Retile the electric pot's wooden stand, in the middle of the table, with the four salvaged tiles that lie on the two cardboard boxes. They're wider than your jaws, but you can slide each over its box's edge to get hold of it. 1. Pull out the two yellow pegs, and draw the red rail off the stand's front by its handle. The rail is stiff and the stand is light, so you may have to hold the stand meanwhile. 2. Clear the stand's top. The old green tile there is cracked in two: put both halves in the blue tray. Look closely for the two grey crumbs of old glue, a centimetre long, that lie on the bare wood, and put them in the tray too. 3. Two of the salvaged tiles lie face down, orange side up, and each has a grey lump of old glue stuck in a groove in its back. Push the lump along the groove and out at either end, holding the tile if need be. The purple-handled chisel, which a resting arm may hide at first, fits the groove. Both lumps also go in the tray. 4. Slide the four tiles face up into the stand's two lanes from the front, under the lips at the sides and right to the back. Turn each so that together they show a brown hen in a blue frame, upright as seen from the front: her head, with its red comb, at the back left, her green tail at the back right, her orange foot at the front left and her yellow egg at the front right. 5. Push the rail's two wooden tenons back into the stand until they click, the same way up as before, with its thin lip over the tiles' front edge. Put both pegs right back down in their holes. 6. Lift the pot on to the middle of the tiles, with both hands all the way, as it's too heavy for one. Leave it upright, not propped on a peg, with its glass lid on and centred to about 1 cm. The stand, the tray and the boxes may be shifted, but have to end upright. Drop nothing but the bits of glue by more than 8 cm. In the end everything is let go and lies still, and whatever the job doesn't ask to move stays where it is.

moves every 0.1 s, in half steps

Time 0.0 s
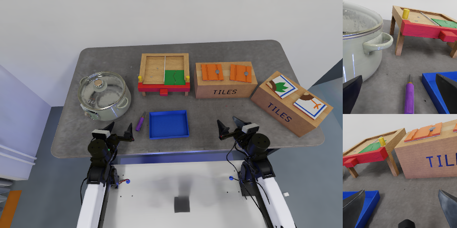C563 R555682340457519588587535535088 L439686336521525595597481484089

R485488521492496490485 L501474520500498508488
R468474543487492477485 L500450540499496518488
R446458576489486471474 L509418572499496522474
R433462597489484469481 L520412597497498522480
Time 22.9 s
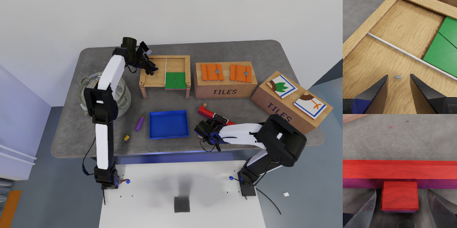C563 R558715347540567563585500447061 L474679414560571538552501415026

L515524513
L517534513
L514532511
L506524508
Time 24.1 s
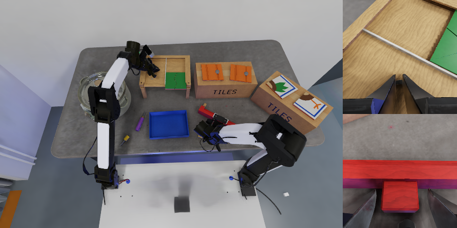C563 R558715347540567563585500447061 L477686416560570538552501415008

L500504500500498502493
L496490498
L494474496
L481464485
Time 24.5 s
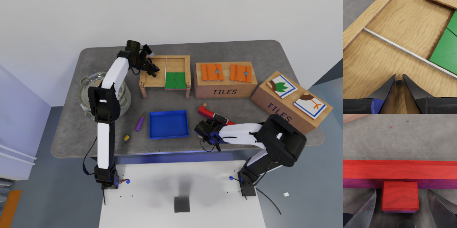C563 R558715347540567563585500447061 L476685416559572537553501415008

L469456479
L463456480
L469462483
L487476485
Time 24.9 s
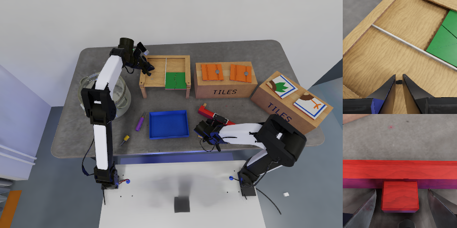C563 R558715347540567563585500447061 L470679413558572538554501416008

L496484490
L502486494
L502486496
L502484496
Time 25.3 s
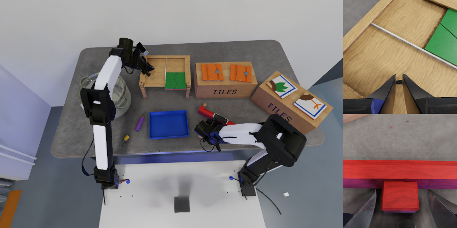C563 R558715347540567563585500447061 L470679412558572538554501416008

L502484496
L500488498
L498494500
hold
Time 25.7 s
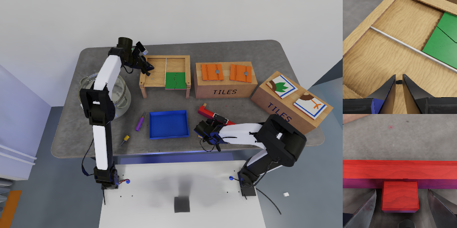C563 R558715347540567563585500447061 L470678412559571538553501415008

hold
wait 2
R493486476492494496500 L509494474494504496493
R486474453484490491500 L516490449490506494493
R499444472478488501500 L526494411488508493493
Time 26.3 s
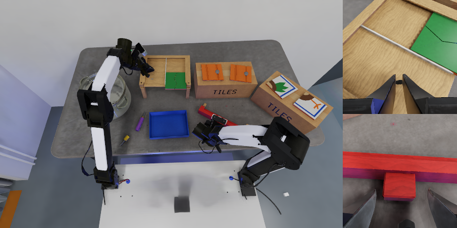C563 R556711343538570560587496450061 L471676405562571534551496414009

R518418501473488513500 L533502389488508495493
R531394527481478519500 L537516386494508500493
R539390532487468521500 L537530392500508502493
R545386532501458514500 L541554400506506506493
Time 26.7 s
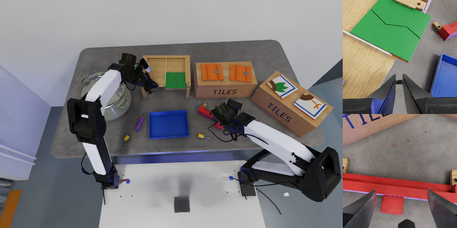C563 R563690348521579557591506459061 L478681381564572526545492411009

R541382530514452509500 L542570408510504506493
R543380526526452497500 L546580412512506507493
R545378524535454490500 L548582414512506507493
R539388520537460482500 L544574420512506505493
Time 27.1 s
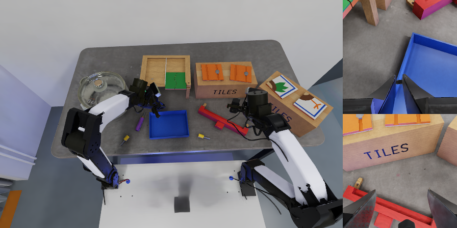C563 R573668352505569572598510483061 L487697361562574524539497408009

R533398516537466480500 L537564428512506503493
R528422511531476481500 L522554455508504502493
R524436509525484483500 L511552476
R510460506517490489500 L502532496
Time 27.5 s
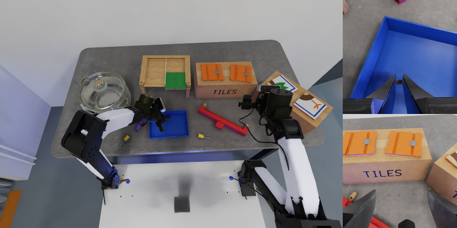C563 R579657353503558581600502495061 L490707352563574524536500407009

R498476504510492494500 L500514502
R496486504506496498500 L500500506502498500519
R496488504506496500500 L500502502500498502519
R498488504506498500500 L500502502500498502513
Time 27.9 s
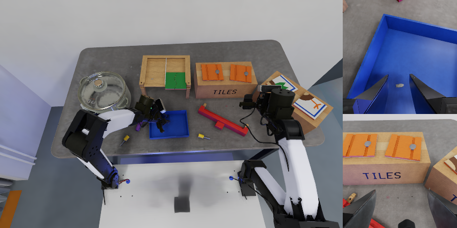C563 R580656353503556583600500497061 L491708351563574525536501407025

R496488504506496500500 L498504502
R498492504
R498494502
hold
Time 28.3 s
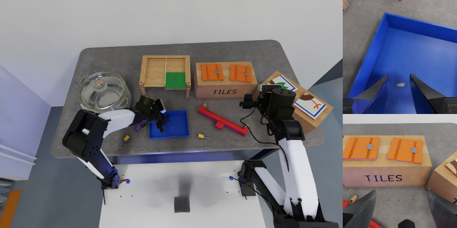C563 R579654354501554584600500498061 L490708352562574525537501407026

hold
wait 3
L490482504494488504500
L480464507488478507500
L464442538487452511500
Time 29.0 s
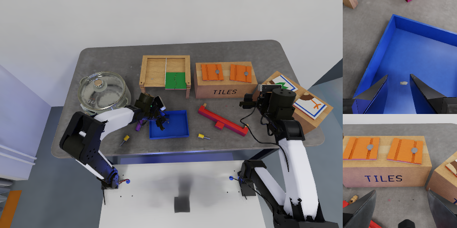C563 R579654354501554584600500498061 L489705353559576527543499409026

L453434564487432513500
L444428578493420512500
L442426577496416510500
L444428580500416506500
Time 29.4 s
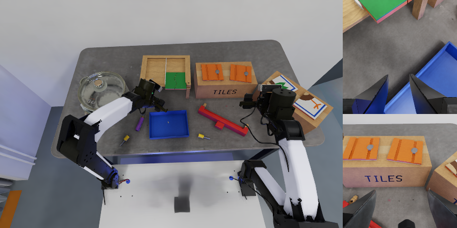C563 R579654354501554584600500498061 L481691367535581547578502438026

L448430582504416502500
L452444586508416498500
L458452592512418497500
L464474584514426495500
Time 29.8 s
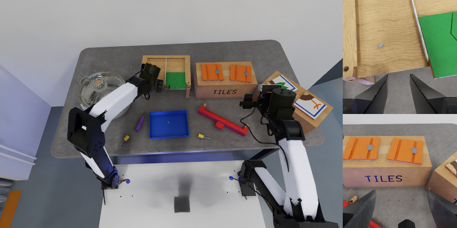C563 R579654354501554584600500498061 L474679385507578563599504485026

L468490577516434493500
L475504557514450495500
L482510543512464497500
L489504526508480498500
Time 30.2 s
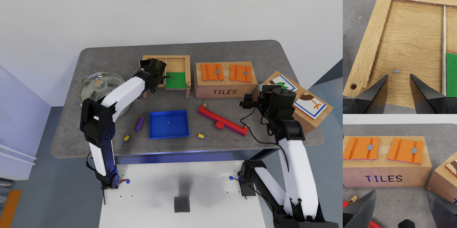C563 R579654354501554584600500498061 L470680397487572568598500519026

L493498512504490500500
L496494506
L496498502
L496500500
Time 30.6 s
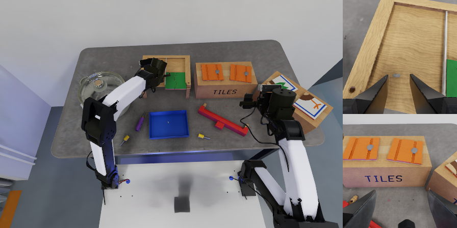C563 R579654354501554584600500498061 L470679398486571569598499521026

L494500500
L496500500
hold
hold
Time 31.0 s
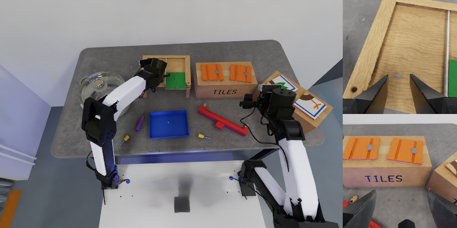C563 R579654354501554584600500498061 L470679398484571569598500522026

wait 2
L497512512
L495524522
L495530522
L497526518
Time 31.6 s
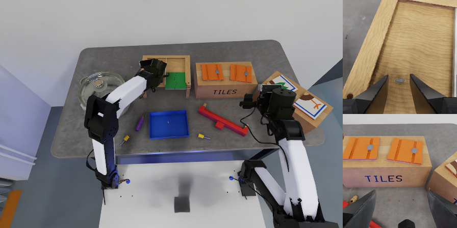C563 R579654354501554584600500498061 L469683401483571568597501524026

L502520510
L502522504
L502514502
L502508502
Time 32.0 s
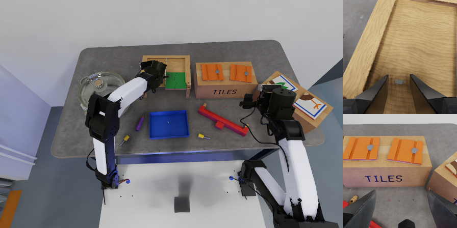C563 R579654354501554584600500498061 L469686402483571569597500523026

L502504500500502500475
L502506500500502500475
L502504500500502500488
L500504500500502500492
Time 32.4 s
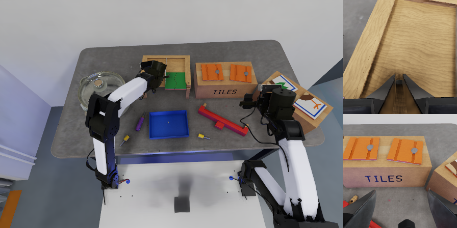C563 R579654354501554584600500498061 L469686402483570569597500523009

L500504498498502500492
L500504498498502500492
L500490494
L502474490
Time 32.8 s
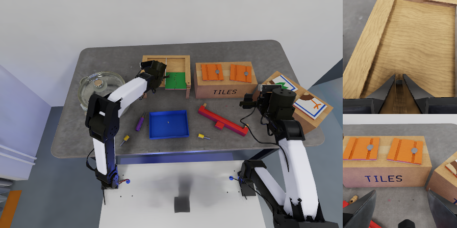C563 R579654354501554584600500498061 L469686402484571569597501522009

L505464474
L510454466
L510458464
L503468468
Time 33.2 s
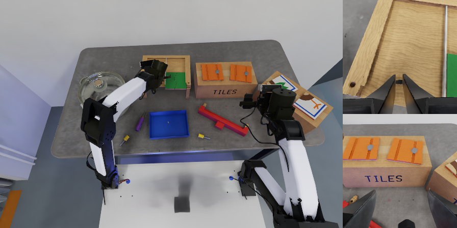C563 R579654354501554584600500498061 L471680396485571568598501521009

L499480482
L498486494
L496490498
L498490500
L498490500
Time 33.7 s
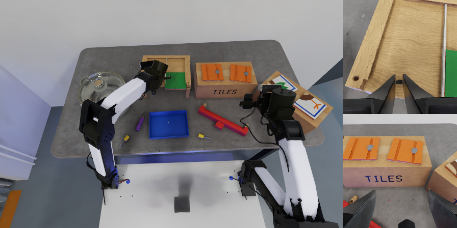C563 R579654354501554584600500498061 L471679394485572568598501521009

L498488500
L500490500
L500494500
hold
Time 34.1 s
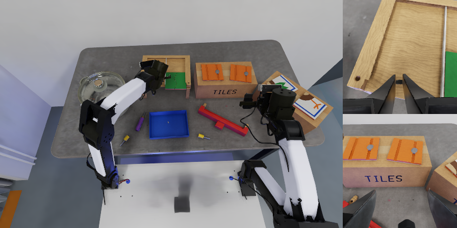C563 R579654354501554584600500498061 L471678394484571569598501522009

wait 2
L511498480502504498492
L520498461504506500492
L535512434504512500492
L544528416502516502492
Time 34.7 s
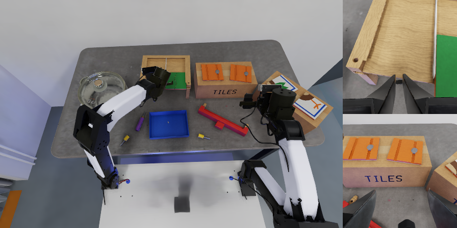C563 R579654354501554584600500498061 L475679384488570570599501516009

L548548406498520502492
L546558406498522500492
L544564406498524498492
L544562406498526496492
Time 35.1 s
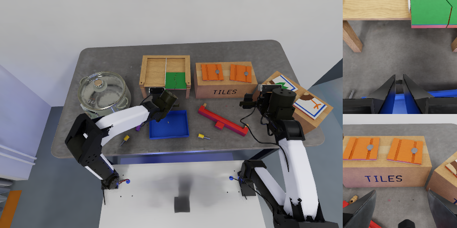C563 R579654354501554584600500498061 L483691364498572570600503500009

L544560408496526496492
L544560406496528494492
L540552418496526494492
L535544428498524492492
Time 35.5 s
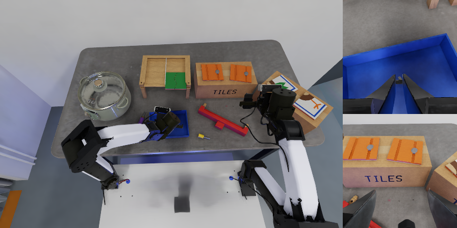C563 R579654354501554584600500498061 L489701348509574567599502484009

L520542455498514494492
L507546476496508500492
L502530492
L502514494
